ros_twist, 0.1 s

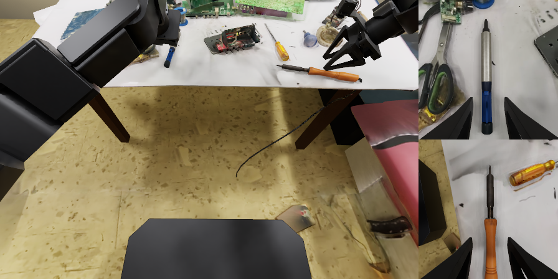R 636 -283 49, 13 50 -85, 97 -24 1, 42. L 709 142 51, 53 -6 -84, -12 -99 0, 38. Base. Camera 215 24 365, 50 0 -87, 1 -100 0

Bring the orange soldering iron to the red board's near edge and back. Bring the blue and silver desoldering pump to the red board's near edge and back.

right_twist: {linear: {x: 0.009, y: -0.011, z: 0.006}, angular: {x: 0.00, y: -0.06, z: 0.00}}
right_gripper: {position: 0.042}
left_twist: {linear: {x: -0.001, y: -0.028, z: -0.050}, angular: {x: -0.11, y: 0.02, z: 0.00}}
left_gripper: {position: 0.038}
cmd_vel: {linear: {x: 0.000, y: 0.000}, angular: {z: 0.00}}
